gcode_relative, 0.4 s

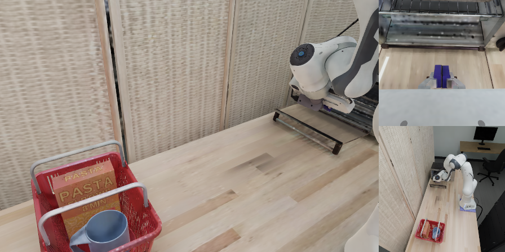R 405 -371 108, 0 -69 -72, -100 -2 1, 0. Camera -77 519 560, 72 -47 -51, -55 -84 1

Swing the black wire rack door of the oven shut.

G91 G1 X0.2 Y77.4 Z-35.1 A0.2 B-0.1 C0.0 S0.0
